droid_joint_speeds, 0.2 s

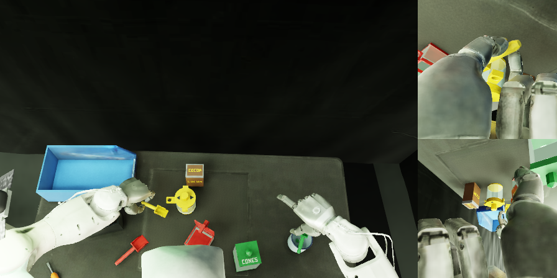R joints 102 -100 -14 119 -119 0 18, 381 -305 239, 29 20 -94, -89 -30 -34, 95, tips -67 -41 197, -71 -154 195, -28 -80 96, -7 -84 89, 10 -90 78. L joints 93 -51 -30 91 -101 -4 1, 454 181 78, -1 -9 -100, 91 -42 3, 9, tips -39 85 189, -39 102 190, -26 77 97, -6 78 93, 13 85 83. Camera 68 -38 1311, 47 0 -88, 1 -100 1

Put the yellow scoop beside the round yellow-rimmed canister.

[0.00, 0.00, 0.00, 0.00, 0.00, 0.00, 0.00, 0.00, 0.000, 0.000, 0.000, 0.000, 0.000, 0.000, 0.000, 0.000, 0.000, 0.000, 0.000, 0.000, 0.000, 0.000, 0.000, -0.24, 0.07, -0.11, -0.23, -0.17, -0.33, 0.12, 1.00, 0.000, 0.000, 0.000, 0.000, 0.000, 0.000, 0.000, 0.000, 0.000, 0.000, 0.000, 0.000, 0.000, 0.000, 0.000]
